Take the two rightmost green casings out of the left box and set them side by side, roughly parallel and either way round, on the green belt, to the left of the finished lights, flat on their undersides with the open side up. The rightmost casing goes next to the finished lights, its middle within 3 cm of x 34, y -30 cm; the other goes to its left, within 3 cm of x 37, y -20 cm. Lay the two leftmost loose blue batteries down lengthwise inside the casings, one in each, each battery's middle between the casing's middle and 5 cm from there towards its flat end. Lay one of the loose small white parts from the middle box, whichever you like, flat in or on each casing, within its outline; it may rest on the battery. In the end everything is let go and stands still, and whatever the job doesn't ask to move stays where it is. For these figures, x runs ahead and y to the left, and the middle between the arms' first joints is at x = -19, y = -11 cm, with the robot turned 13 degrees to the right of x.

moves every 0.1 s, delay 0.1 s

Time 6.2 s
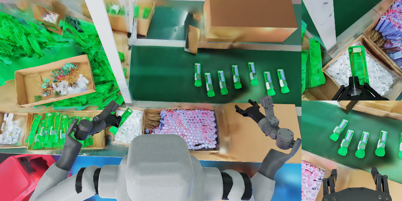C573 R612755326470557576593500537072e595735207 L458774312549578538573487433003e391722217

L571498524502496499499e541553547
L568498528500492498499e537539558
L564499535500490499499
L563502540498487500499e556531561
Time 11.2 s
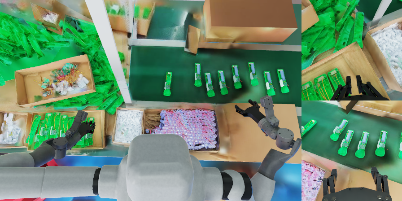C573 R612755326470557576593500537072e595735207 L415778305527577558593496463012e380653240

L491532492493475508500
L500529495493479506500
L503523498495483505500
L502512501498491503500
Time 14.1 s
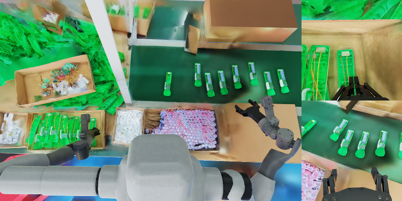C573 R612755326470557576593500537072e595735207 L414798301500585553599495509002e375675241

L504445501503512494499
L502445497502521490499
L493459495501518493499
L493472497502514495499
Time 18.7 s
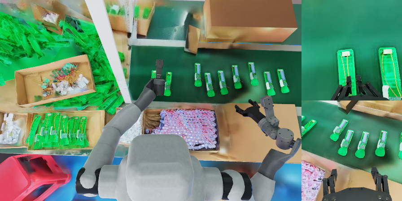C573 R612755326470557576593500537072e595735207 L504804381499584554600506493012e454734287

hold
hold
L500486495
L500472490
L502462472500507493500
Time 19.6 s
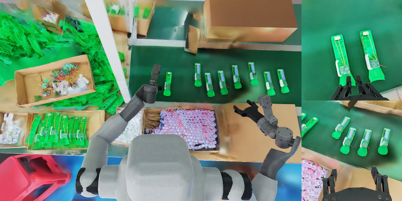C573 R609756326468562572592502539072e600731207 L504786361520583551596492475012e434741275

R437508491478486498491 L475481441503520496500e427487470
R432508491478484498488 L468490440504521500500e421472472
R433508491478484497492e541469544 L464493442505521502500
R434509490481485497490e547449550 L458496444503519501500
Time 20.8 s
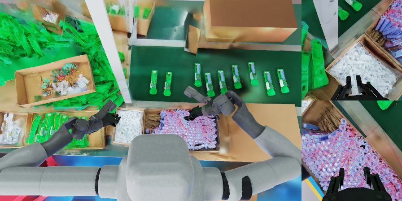C573 R539769312458591503559524577041e624700256 L450774312553576538570486430012e375671241

R445513479507478495495 L428492488504495502500e520442500
R450513481508481497495 L429491488505495503500
R451514479507481498500 L430490489506494503500
R451514478507481498491 L431488491507494503500
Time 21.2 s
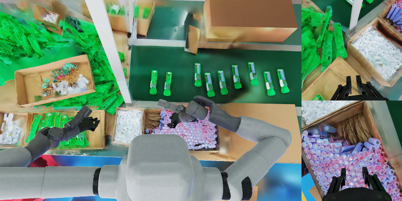C573 R516774304464593501533512594034e613703275 L422769307550573546574492434012e382649240

R452514479507482497492e461506538 L432488490506494502500e505492486
R460513482506485497495e463501533 L444491492505495502500e501498485
R468510486505488498500 L456493496505496502500
R484507492502494499500 L478496498503498501500
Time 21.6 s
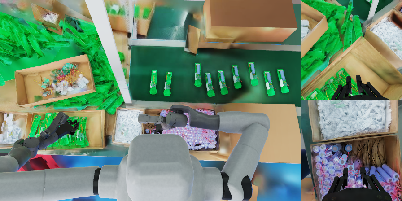C573 R498779297467594503510501600027e599706288 L399765303545570556579499438012e384644236

R497504497 L492499500
R502502500
R501501499
R502502499
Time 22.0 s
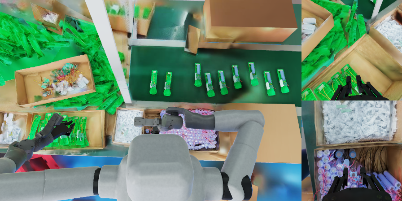C573 R495780296467594503506499600027e596706291 L395764303544570557579500439012e384645235

R502502499
R501501499
hold
hold
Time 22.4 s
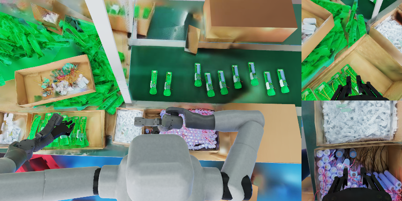C573 R495780296467594502506500600027e595706291 L395764303544569557579500439012e384645235

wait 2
R494502501499500495500
R488505501499500491500
R484504504501498490500
R487505504501498490500e457473526
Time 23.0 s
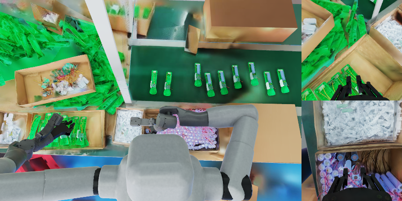C573 R492781295475597500507502600027e587703297 L395764303543569557579500439012e384645235

R489505505501499491500e463478519
R491504506502499493500
R493505503501499496500
R495505501500500497500e482484507
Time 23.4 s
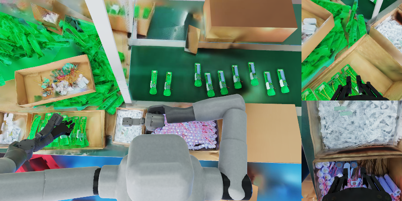C573 R488783296486599501506500600027e574696304 L395764303543569557579500439012e384645235

R499510500e485481507
R501512503
R502514501
R500514499e490491503
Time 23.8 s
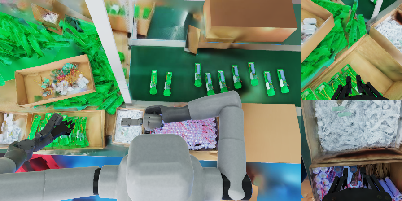C573 R488787297488599501507500600027e569692305 L395764303543569557579500439012e384645235

R500512498e488486504
R502509502
R501505501500499500474
R500502500500499500474e492488502
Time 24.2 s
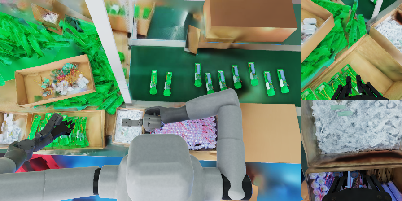C573 R488792296488599501506500600022e566689306 L395764303543569557579500439012e384645235

R500501500500500500484e492488502
R500500500501500500484
R500500500500500500484
hold
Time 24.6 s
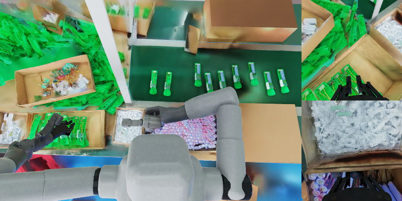C573 R487792297488599501506500600017e565687307 L395764303543569557579500439012e384645235

hold
hold
hold
R500484500
R501468501
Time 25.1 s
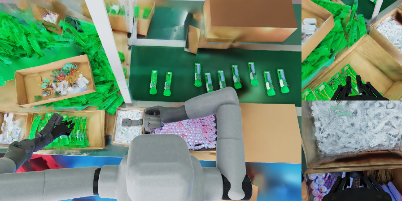C573 R488791296488599500506501600017e565685307 L395764303543569557579500439012e384645235

R500450507
R501443508502501501490e508451498
R508456520506511506490e523457494
R517473532509521510490
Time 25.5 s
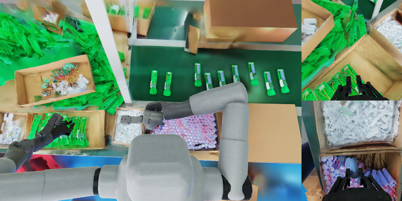C573 R489773297486599501510501599017e570674306 L395764303543569557579500439012e384645235

R524488532508525511490
R523495530507526511490
R523498528506526511490
R523499527507526512490
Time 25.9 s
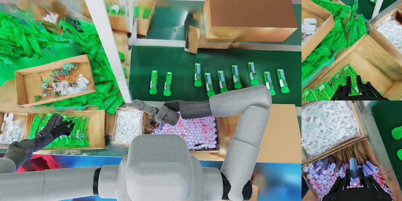C573 R496768311474594520545494589017e586670301 L395764303543569557579500439012e384645235

R523500529507526511490
R523501530507526511490
R522502534509526510490e524528485
R523505535509526509490e517531488
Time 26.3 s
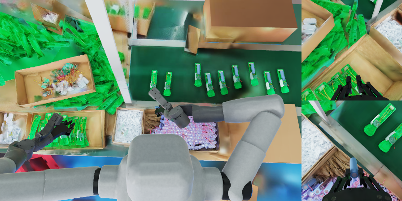C573 R505767325471586542576494564017e598677296 L395764303543569557579500439012e384645235

R521508539509526509490
R522509546511526507490
R521512551513526505490
R518515554513526503490
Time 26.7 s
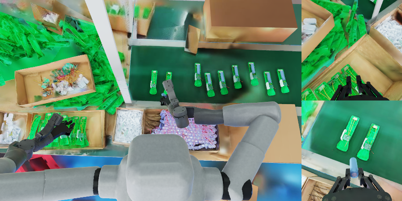C573 R514770343482574565595497530017e600688294 L395764303543569557579500439012e384645235

R518519556512525503490
R517519556513524503490e470538505
R515528549510519502490e471538502
R511538540506513502490
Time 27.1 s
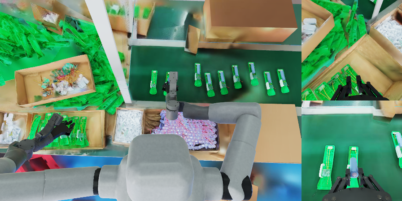C573 R522777366504560580600499495017e589701297 L395764303543569557579500439012e384645235

R507536529503507500490
R504532521
R501518510
R503506503
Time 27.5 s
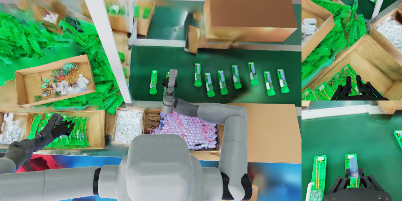C573 R524790377511557581599500487017e580710297 L395764303543569557579500439012e384645235

hold
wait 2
R498505506500500501507
R497510512
R498513511
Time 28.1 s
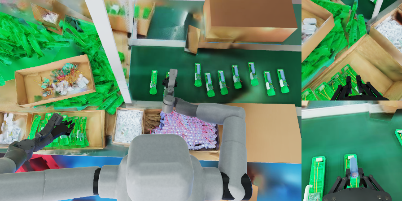C573 R524792379511557581599500487017e579711297 L395764303543569557579500439012e384645235

R499513508
R499512499
R498511492
R499513490
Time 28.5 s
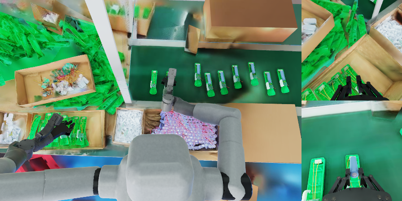C573 R523797381511557582599501486018e575714296 L395764303543569557579500439012e384645235

R499514491
R500511494
R501507496
R501504498500499499514
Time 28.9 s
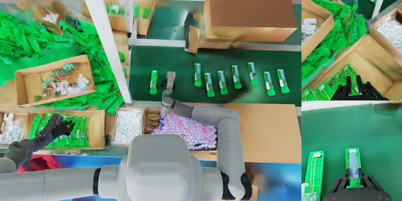C573 R522800379510557581599501487017e574716295 L395764303543569557579500439012e384645235

R501502499500499499508
hold
hold
hold
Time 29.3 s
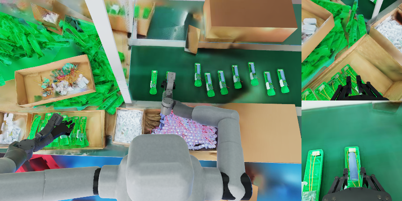C573 R523801378510557581599500487026e575716295 L395764303543569557579500439012e384645235

hold
R500486493
R499471487
R493464473496491500507
R489464460492483499507
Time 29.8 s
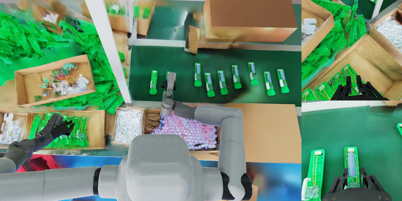C573 R522794373509558581599499490027e580712295 L395764303543569557579500439012e384645235

R490470454489479498505
R488476452487476498500e542473488
R488480453487475498500e537477485
R487481455487476499500
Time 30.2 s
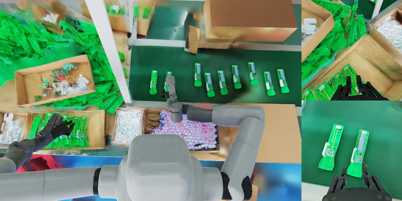C573 R517785354487572569597497522032e596700294 L395764303543569557579500439012e384645235

R486484458486478499500
R487487461485478499500
R486491463484478499500
R486494466484479499500e502490500
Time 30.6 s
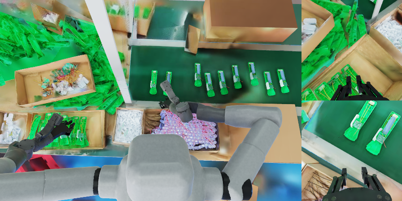C573 R511780335468585542584504554032e603691291 L395764303543569557579500439012e384645235

R485497467483480499500e496495504
R484499469482481499500
R482500470482480499500
R481501471482480500500
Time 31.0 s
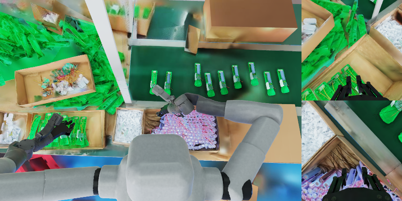C573 R505780319462592507564521574032e601687293 L395764303543569557579500439012e384645235

R482503472482480500500
R482504471481480499500
R482504470481480498500
R482505469481480498500
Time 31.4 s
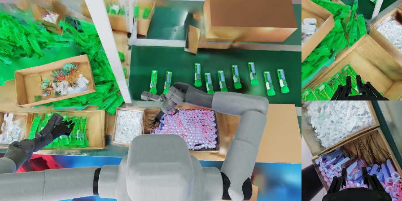C573 R498781305466589469540543581032e587687301 L395764303543569557579500439012e384645235

R483506469481480499490e439491519
R484506470481480498490e432493514
R489506478486483497493
R488505481488487499500
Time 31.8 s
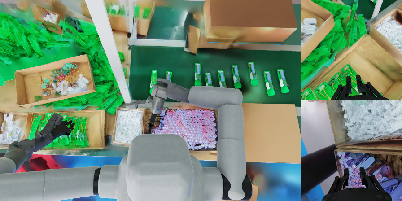C573 R492782292482576438517565574023e565686307 L395764303543569557579500439012e384645235

R493504489494493499500
R498504498
R500501501
hold
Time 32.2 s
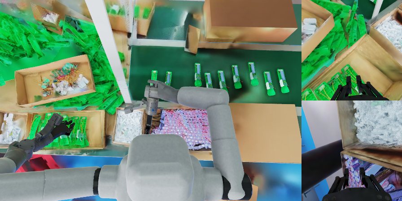C573 R489783288488571430512571570023e554688307 L395764303543569557579500439012e384645235

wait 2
R496512501500498501500
R492524502500496501500
R495522499499497500500
R498514498
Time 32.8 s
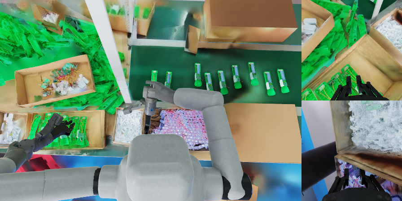C573 R488788288490571430509571570023e550692306 L395764303543569557579500439012e384645235

R501509500e502513497
R501507500e503513498
R499503502
R501503505
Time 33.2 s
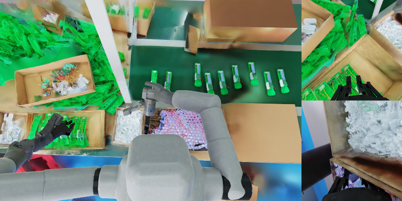C573 R488791288490570429509571570023e549696305 L395764303543569557579500439012e384645235

R502502509
R503502511
R503503513
R503504513
